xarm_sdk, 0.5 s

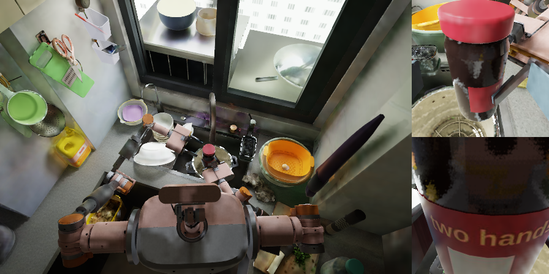R 454 -80 352, 92 36 -19, 36 -93 0, 67. L 484 -22 419, -36 -88 -31, -92 38 0, 78. Camera -173 -20 1507, 56 -4 -83, -4 -100 2
right.set_servo_cartesian([454.2, -80.5, 351.6, -179.5, -79.1, 20.7])
right.set_gripper_position(730)
left.set_servo_cartesian([484.3, -22.0, 418.9, 179.2, -71.9, -111.7])
left.set_gripper_position(846)

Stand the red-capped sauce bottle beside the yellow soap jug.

right.set_servo_cartesian([454.2, -80.4, 351.5, -178.9, -79.3, 20.2])
right.set_gripper_position(546)
left.set_servo_cartesian([464.7, -64.3, 404.0, 179.1, -72.1, -111.7])
left.set_gripper_position(845)
